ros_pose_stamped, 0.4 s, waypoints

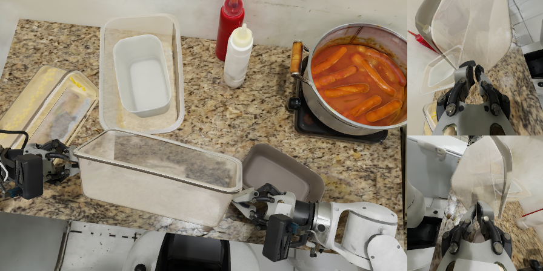R 269 -66 165, 13 97 -19, 94 -6 32, 0. L 304 240 161, 22 -91 -36, -89 -3 -46, 0. Camera 239 -9 771, 24 3 -97, 13 -99 0
right_pose: {position: {x: 0.2685, y: -0.0664, z: 0.1654}, orientation: {x: -0.487, y: -0.600, z: -0.541, w: 0.333}}
right_gripper: {position: 0.0000}
left_pose: {position: {x: 0.3039, y: 0.2396, z: 0.1610}, orientation: {x: 0.496, y: -0.660, z: 0.518, w: 0.224}}
left_gripper: {position: 0.0000}

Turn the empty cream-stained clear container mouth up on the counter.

right_pose: {position: {x: 0.2613, y: -0.0537, z: 0.1719}, orientation: {x: -0.461, y: -0.613, z: -0.550, w: 0.332}}
left_pose: {position: {x: 0.2948, y: 0.2373, z: 0.1661}, orientation: {x: 0.473, y: -0.665, z: 0.534, w: 0.219}}
